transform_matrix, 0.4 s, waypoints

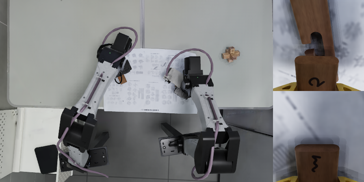R 244 -252 17, 0 1 -100, 73 -68 0, 28. L 354 13 47, -2 1 -100, 28 -96 -1, 28. Camera 217 -45 990, 4 -1 -100, -15 -99 0
right matrix: 0.682 0.731 0.005 0.244 0.731 -0.682 0.008 -0.252 0.010 -0.002 -1.000 0.017; gripper: 0.028
left matrix: 0.960 0.279 -0.021 0.354 0.279 -0.960 0.007 0.013 -0.018 -0.013 -1.000 0.047; gripper: 0.028

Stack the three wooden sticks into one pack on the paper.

right matrix: 0.683 0.731 0.006 0.244 0.731 -0.683 0.008 -0.252 0.010 -0.001 -1.000 0.017; gripper: 0.017
left matrix: 0.892 0.452 -0.009 0.383 0.452 -0.892 -0.003 0.019 -0.010 -0.001 -1.000 0.041; gripper: 0.017
